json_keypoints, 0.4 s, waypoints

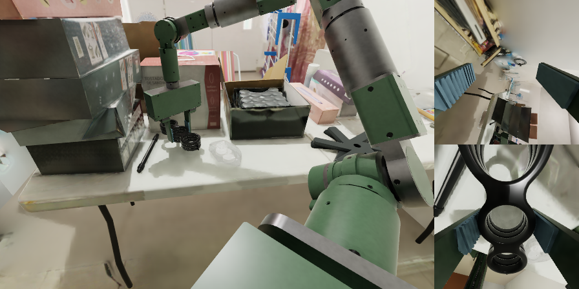R 553 -402 66, -1 0 -100, -17 -99 1, 58. L 336 476 264, 94 1 -35, 35 2 94, 86. Base. Head -52 34. Camera 112 -43 402, 52 -64 -56, -78 -62 -1
{"right": {"points": [554.1, -401.1, 185.7, 559.6, -362.9, 65.4, 546.4, -440.2, 65.9]}, "left": {"points": [223.8, 475.4, 306.0, 354.7, 477.6, 313.9, 318.1, 475.2, 214.8]}, "base": [0.0, 0.0, 0.000], "head": [-0.900, 0.602]}

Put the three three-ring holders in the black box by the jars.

{"right": {"points": [454.9, -466.8, 267.9, 461.5, -452.0, 147.5, 446.9, -486.9, 148.4]}, "left": {"points": [223.9, 475.6, 305.9, 354.8, 477.9, 313.9, 318.2, 475.3, 214.8]}, "head": [-0.898, 0.600]}
